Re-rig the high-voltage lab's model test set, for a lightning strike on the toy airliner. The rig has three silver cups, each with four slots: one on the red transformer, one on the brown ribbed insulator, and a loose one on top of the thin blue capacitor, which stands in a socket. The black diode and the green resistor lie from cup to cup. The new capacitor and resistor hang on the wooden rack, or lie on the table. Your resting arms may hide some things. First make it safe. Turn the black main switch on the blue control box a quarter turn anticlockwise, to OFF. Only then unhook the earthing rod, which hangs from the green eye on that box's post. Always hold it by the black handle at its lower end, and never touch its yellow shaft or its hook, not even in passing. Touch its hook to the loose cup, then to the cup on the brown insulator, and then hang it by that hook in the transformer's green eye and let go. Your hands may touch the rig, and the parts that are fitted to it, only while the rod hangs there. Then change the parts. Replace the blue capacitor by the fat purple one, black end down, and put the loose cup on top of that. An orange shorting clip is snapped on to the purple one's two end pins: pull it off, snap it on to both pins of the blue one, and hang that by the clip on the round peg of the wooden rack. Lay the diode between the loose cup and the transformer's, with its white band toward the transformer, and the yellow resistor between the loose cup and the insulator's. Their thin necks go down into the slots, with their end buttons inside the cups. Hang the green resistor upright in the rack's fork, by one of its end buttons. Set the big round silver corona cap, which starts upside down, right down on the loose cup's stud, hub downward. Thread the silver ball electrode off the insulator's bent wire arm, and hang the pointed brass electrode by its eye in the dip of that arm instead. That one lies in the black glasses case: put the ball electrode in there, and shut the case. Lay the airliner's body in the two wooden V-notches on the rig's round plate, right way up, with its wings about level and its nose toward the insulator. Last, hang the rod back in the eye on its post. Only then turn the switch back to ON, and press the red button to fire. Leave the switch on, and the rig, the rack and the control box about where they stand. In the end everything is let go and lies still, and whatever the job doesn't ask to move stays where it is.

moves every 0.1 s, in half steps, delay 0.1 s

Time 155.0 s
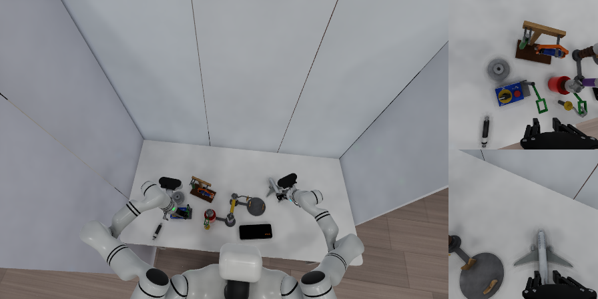C563 R570827350484592535590500543029e601741272 L447799315517599497595483474030e397715281

R503496503 L455504487500500503500e483504470
L444508484501504504500
L427512478500502506500
L458506487
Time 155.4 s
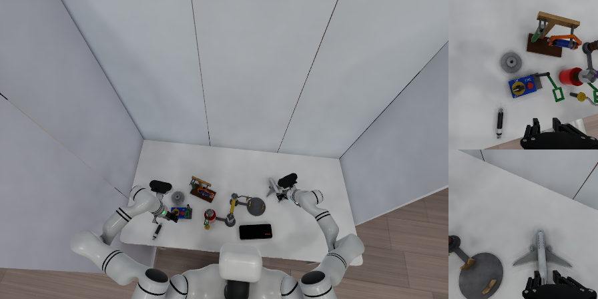C563 R570827351484592535590499543029e601741272 L434800311514599497595486471030e391715273

L464520490501498504500
L457538489503502506500
L445548483501504507500
L469530490
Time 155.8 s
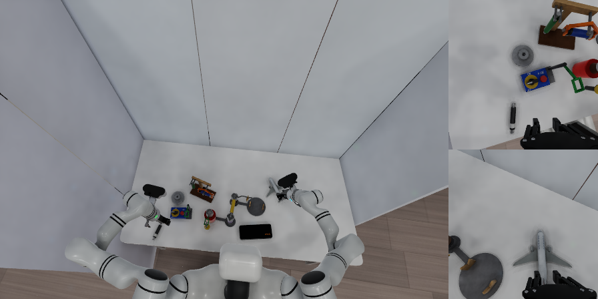C563 R570827351484592535590499543029e601741272 L426804309511599498595489470030e389715268

L475534491501502504500
L469550490503504506500
L464556485501502507500
L479536492
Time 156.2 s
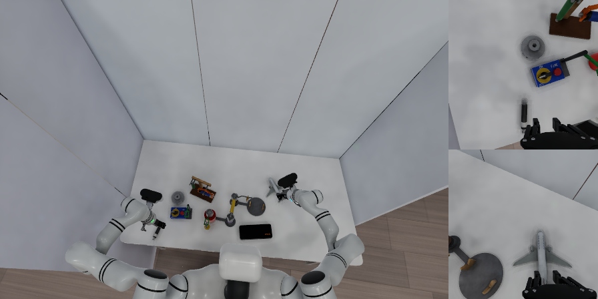C563 R570827351484592535590499543029e601741272 L418814307506600499594494468030e388718264

L483530494501502504500
L482530495
L483528491500502503500
L485522495500502503500
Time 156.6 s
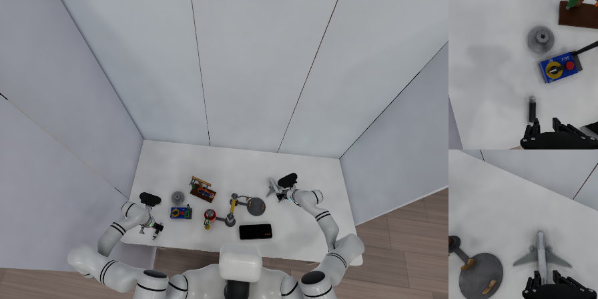C563 R570827351484592535590499543029e601741272 L414821306503600500594497466030e389721262

L490520495e506518492
L492516497500500503500e505516490
L495512494
L493510496
